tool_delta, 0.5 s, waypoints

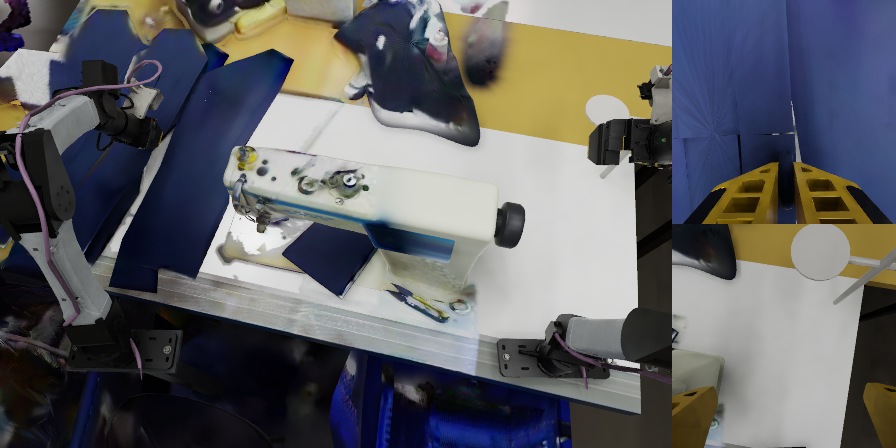R 449 635 415, 2 88 47, 100 -1 -4, 94. L -429 900 629, 16 92 36, 95 -4 -32, 8. Camera 955, -1 91 42, 100 1 0

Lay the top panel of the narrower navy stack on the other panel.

R500500500 L512660494505505500492
